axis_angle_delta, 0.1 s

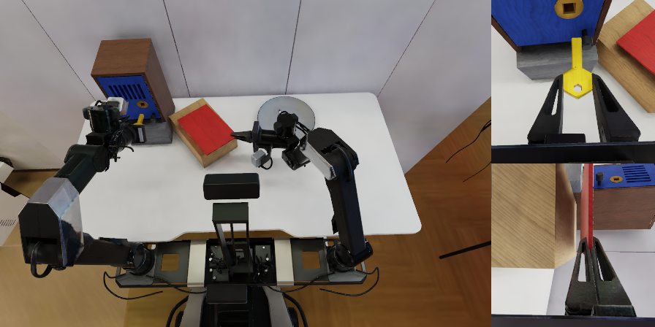R 363 12 118, 18 98 -8, 9 6 99, 4. L 344 307 198, 80 -5 -60, -5 -100 1, 30. Camera -158 -27 858, 49 0 -87, -1 -100 -1

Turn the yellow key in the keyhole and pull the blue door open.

right position: 0.0 0.0 -0.2; rotation: -0.80 0.59 -0.04 0.3; gripper: 0.0
left position: 2.0 0.1 0.2; rotation: 0.01 -0.25 0.97 7.1; gripper: 0.0
